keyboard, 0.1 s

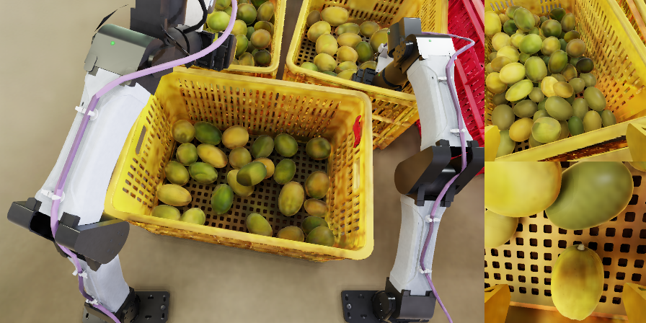R 351 654 453, -7 97 22, 96 12 -25, 77. L -72 423 430, 28 61 74, 94 0 -35, 86. Camera 753, 0 93 36, 100 0 0

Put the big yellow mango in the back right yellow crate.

R> a1 r16 s2 i2 l1
